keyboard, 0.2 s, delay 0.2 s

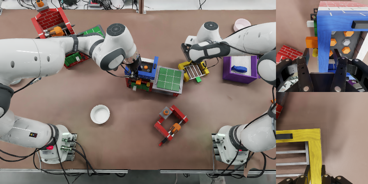R 371 1024 576, 0 100 -2, -32 2 95, 23. L 7 831 392, 25 97 -5, 20 0 98, 55. Camera 1063, 0 95 32, 100 0 0

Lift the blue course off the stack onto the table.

R> x23
